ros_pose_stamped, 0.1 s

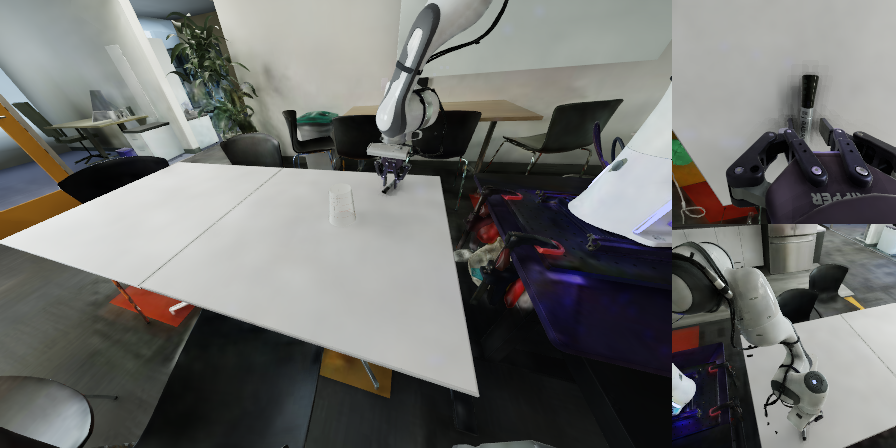R 481 -259 16, 0 0 -100, 95 -30 0, 40. Camera 457 499 404, 27 -74 -61, -96 -28 -8
pose: {position: {x: 0.4806, y: -0.2592, z: 0.0156}, orientation: {x: 0.806, y: 0.592, z: 0.000, w: 0.002}}
gripper: {position: 0.0398}

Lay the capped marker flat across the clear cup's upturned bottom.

pose: {position: {x: 0.4792, y: -0.2584, z: 0.0184}, orientation: {x: 0.807, y: 0.591, z: 0.000, w: 0.001}}
gripper: {position: 0.0362}
